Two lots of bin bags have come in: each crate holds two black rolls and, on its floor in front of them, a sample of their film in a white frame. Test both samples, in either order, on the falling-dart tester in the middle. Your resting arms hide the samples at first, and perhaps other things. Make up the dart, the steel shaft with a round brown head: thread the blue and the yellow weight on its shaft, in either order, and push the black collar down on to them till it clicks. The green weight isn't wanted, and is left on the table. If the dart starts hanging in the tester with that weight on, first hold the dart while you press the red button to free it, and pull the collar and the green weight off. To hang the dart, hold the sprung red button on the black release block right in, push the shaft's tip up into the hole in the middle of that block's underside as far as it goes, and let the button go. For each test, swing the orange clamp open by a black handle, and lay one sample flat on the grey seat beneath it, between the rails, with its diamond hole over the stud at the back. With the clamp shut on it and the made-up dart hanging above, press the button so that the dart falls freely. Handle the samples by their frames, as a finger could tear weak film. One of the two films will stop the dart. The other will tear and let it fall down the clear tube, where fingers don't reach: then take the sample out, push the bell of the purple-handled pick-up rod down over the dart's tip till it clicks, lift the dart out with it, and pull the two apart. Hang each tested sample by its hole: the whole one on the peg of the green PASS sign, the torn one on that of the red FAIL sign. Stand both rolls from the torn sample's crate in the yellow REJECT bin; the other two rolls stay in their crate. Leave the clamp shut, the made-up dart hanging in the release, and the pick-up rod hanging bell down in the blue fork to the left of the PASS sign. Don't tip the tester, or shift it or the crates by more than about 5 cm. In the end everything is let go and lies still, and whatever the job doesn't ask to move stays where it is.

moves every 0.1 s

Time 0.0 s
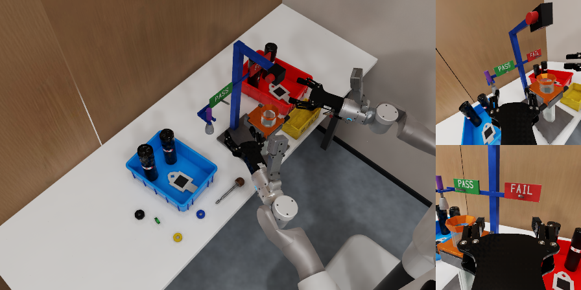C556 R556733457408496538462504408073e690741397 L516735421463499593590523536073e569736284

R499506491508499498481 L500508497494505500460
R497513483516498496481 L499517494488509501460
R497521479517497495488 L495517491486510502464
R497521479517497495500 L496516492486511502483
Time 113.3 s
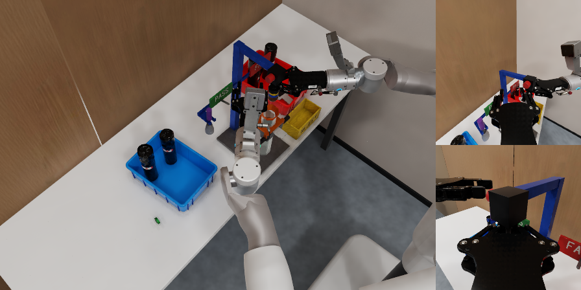C556 R535707439400509499501500400008e681711440 L522697430507500600600499493048e532699284

R500498500500500500538 L505509500497497500494
R500498500500500500538 L510519499495494499494
R499502500500500500529 L519529498493493498500
R499502501500500500510 L521534497492491498500
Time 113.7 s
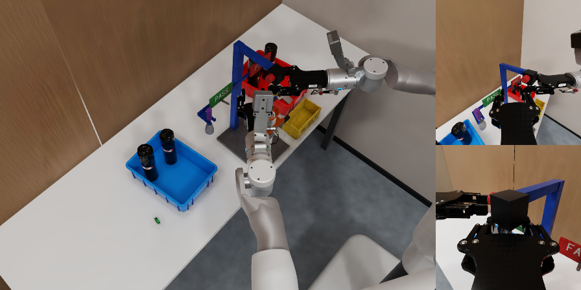C556 R534706439400508498502500400043e681711440 L525704429496507600600497505043e533701283

R500502501 L522533498492491498500
R507501500 L523533498492492497500
R515501500 L524532498492492497500
R518500500 L523532499492492498500
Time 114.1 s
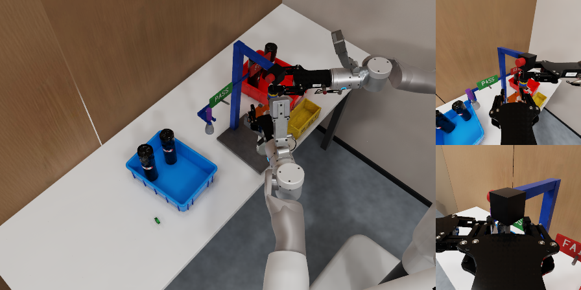C556 R538706440400508499501500400044e685710440 L532717428481519596598496520043e535705284

R519502500502500500500 L524532499492492498500
R521505499505499500500 L524532499492491497500
R522509499506499499500 L524531499493492497500
R515516500508499498500 L524531499493492497500
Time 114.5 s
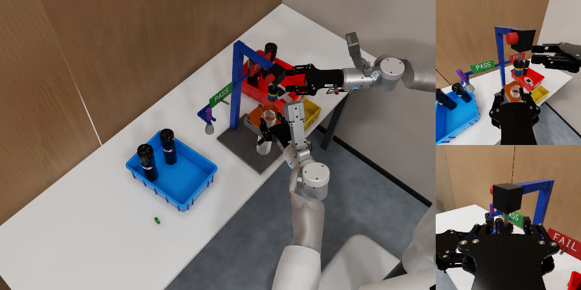C556 R546706440400507499501508400044e692707440 L538730427468530590594496535043e539712289

R509520500511498499500 L523533499492491497500e518526518
R506522500511498499500 L524531500492492497500e520526519
R506523503511499498500 L522531499492492497500
R506522502512499498500 L521531499492491497500
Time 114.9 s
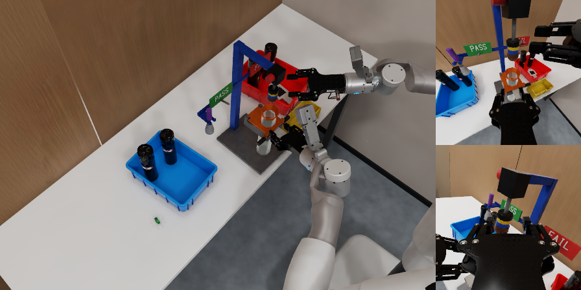C556 R548712441400507498504526404044e695706440 L545742426457541580587497549043e546721297

R505522502511499498500 L523532499493491497500
R506526502513499498500 L521529500494493497500
R508529503517498498500 L518525500494494498500
R509531504517498498500 L511514500496496499500e518513509
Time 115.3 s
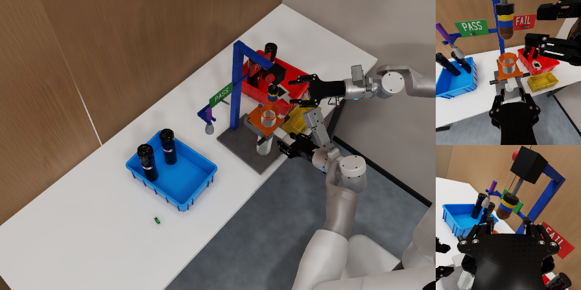C556 R550720441400508497506548412044e697705439 L552753425450549571581500558043e554727304

R509530505517499498500 L507505501e513510501
R508530504517499498500
R508530504517499498500
R509530504517499498500
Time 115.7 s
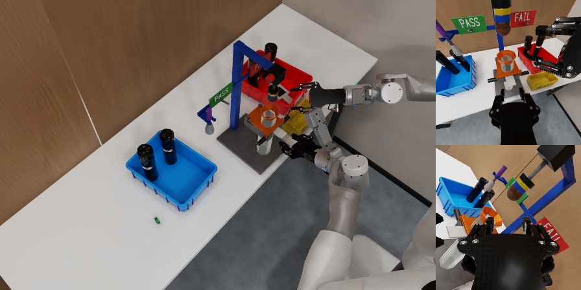C556 R553729443400509497508570429044e698705439 L553754425449550570581500559043e557730304

R509530504517498498500
R509530504517498498500 Le508506498
R509530505517499499500 Le509507497
R509529503517499499500 L501502500
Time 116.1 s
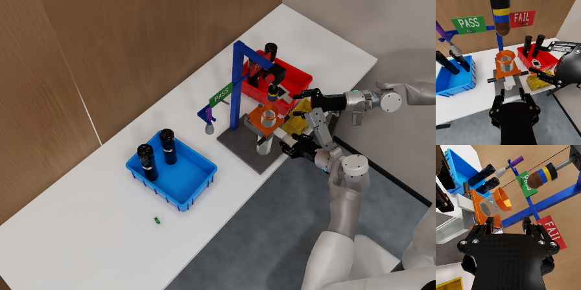C556 R556738445400509497509585448044e698706439 L553754425450550570581500559043e558731304

R509530503517499498500
R508529503517498498500
R508529503517498498500
R506527503515499499500e498509495 Le509506497
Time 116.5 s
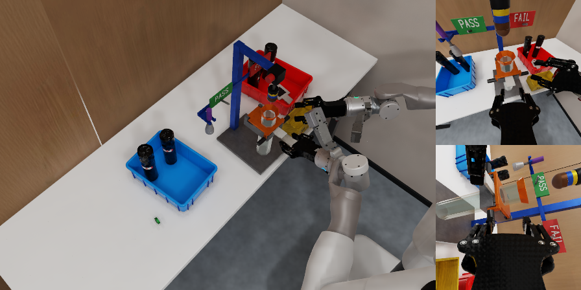C556 R559748446401511497511596476044e697708438 L553753426449550570581500558043e559731304

R503526503513500499500e496511495 Le511507496
R494520503508500499500 L501503499
R488514501504500499500
R489508500
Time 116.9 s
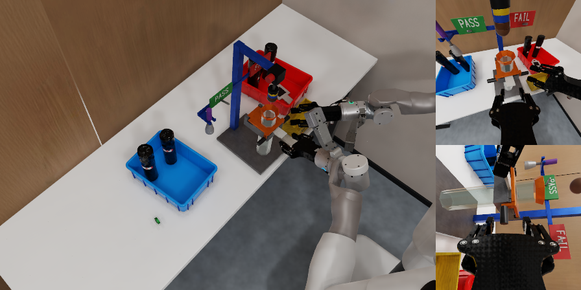C556 R556754446401511497511598487044e694711437 L553754426450550570581499559043e561733303

R491506500
R491505501 Le509506497
R492505500 Le510506497
R493505500 L501501499
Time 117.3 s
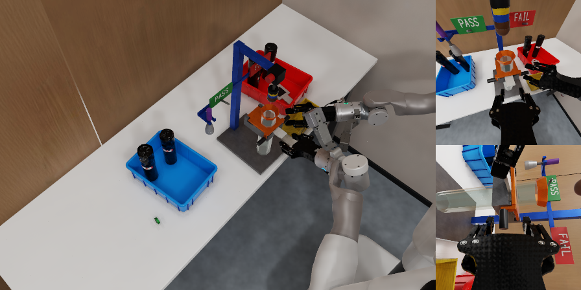C556 R553755446401511497511599487045e691713437 L553754426450550570581499558043e563734303

R493506500
R493505501
R494505501
R497505500
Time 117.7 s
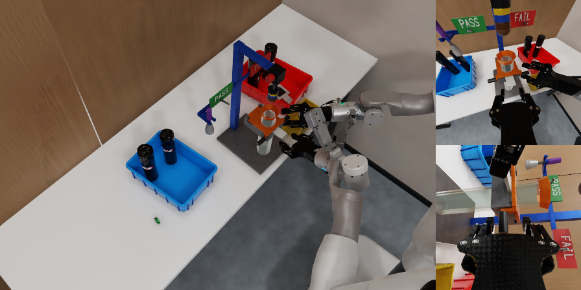C556 R550755446401511497511599487045e688714436 L553754425449550570581500559043e563734303

R500505500 Le506504498
R501505500 Le506503498
R501504500
R501504500
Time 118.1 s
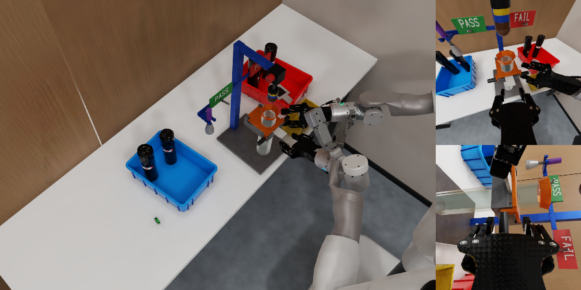C556 R550755446401511497511599487045e688714436 L553754425449550570581500559043e565735302

R501504500
R501503500
R501502500
hold
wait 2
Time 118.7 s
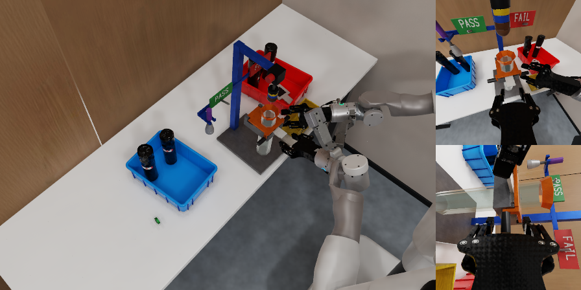C556 R550756446401511498512598487045e688714436 L553754425449550570581500559043e565735302

R501501500501500500470
R501501500501500500470
R501501500500500500481
hold
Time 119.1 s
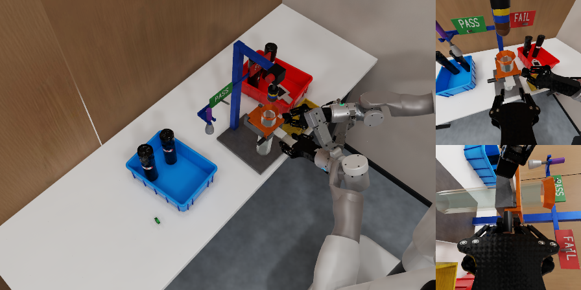C556 R550756446401512498512598488015e688714436 L553754425449550570581500559043e565735302

hold
Le505503498
R501493499496500496500 Le506503498
R502485498492500492500
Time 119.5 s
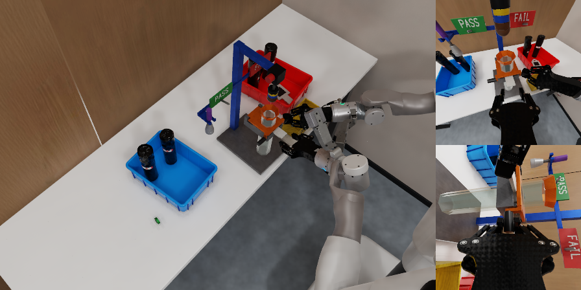C556 R551756446402517497518597483015e689713437 L553754425449550570581500559043e566735302

R500475499491500490500
R497469501490500490500
R493465505489499490500
R490463508489500490500
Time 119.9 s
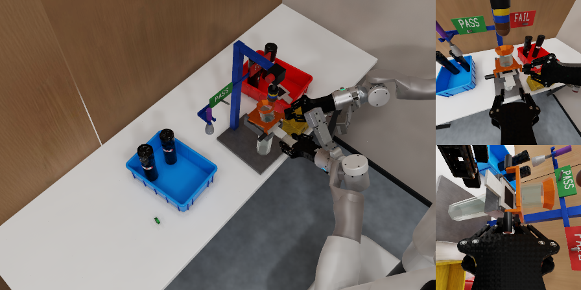C556 R551749446407536492536587466015e690707441 L553754425449550570581500559043e567736303

R487463512490500490500 L496500504500497500500e512505506
R485466513489500490500 L493500509500493500500e517506514
R484471516490501490500 L494502510500492499500
R485476516492501492500 L494501509500494500500
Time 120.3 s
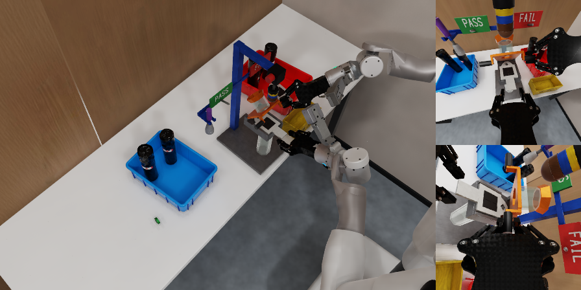C556 R547740449415549484550572452015e683703444 L551754428444550566576500565043e571737307

R487481514493501494500 L493499508500495500500
R492488509497501497500 L495498505
R492491508498501498500 L497498504501498500500
R493493507497500497500 L496499504500497501500
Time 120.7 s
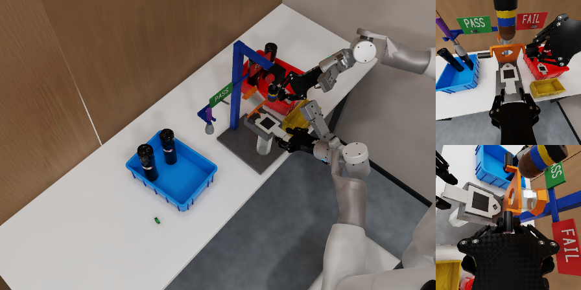C556 R544736452418554481555565448015e676701445 L549754430441550563573499568043e573737311

R492492508497500497500 L496499504500497501500
R493493508497501497500 L496498504500498500500
R493494508497501497500 L496499503500498500500e507501506
R493494507497500497500 L496499504500497500500e508501506
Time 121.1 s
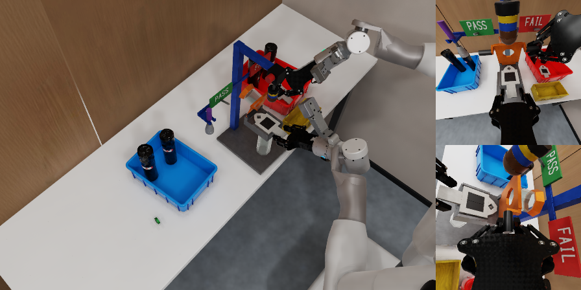C556 R542735454421557478558559445015e671700446 L548753432439550561571500571043e575737313

R493494507497501498500 L498502503
R496496505 L499501501
R498497502
R499498501
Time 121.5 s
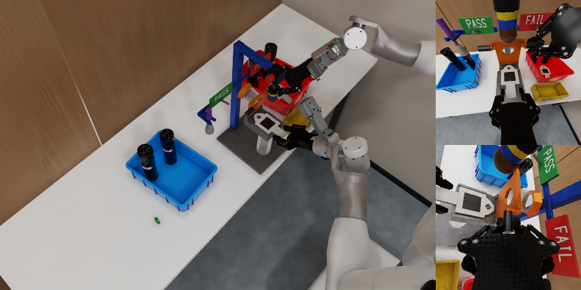C556 R541734456422558478559557443015e669700446 L548754432438550560570500572043e576737314

R499498501
R499498501
R499498501
R499498501
R499498501
R499498501
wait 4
R500500500500500500529 L499500500500500500460
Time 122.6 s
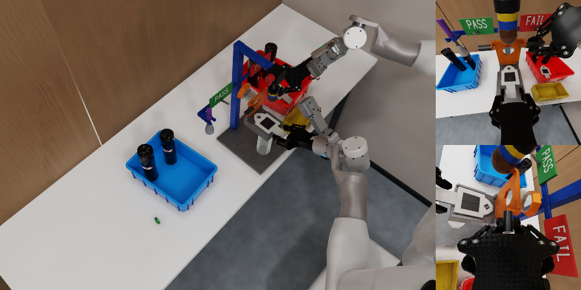C556 R540734456421558478558557443015e669700446 L547754432438550560570500572043e576737314

R500500500500500500529 L499500500500500500460
R501502499500499499519 L499500499500500500471
R501502499 L499500499500500500475
R505498500 L500500499500500500475
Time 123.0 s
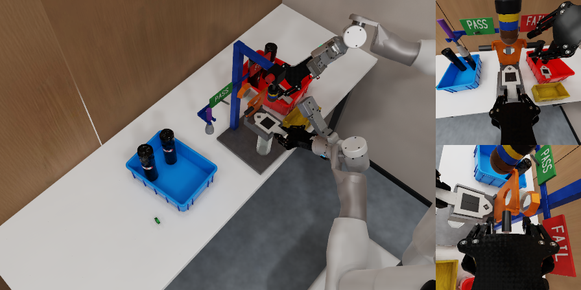C556 R540733456422558478559557443044e668699446 L547754432438550560570500572026e576737314

R509495501 L500500500500500500475
R518488505
R525483507
R521486506 L501491499
